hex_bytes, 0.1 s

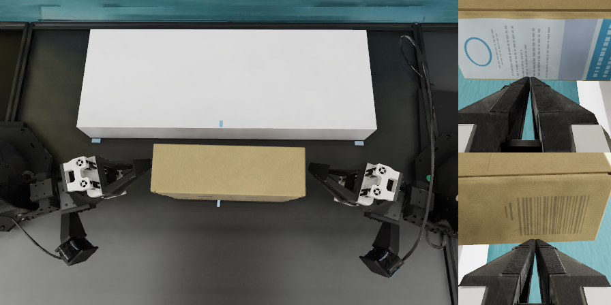R 126 525 119, -95 -7 31, 4 -99 -10, 0. L -143 531 128, 97 -5 25, 2 99 10, 0. Camera 671, -2 96 27, 100 2 0

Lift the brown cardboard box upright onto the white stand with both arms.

7FF7F1802800800800FDF8058067FB800800800FFF
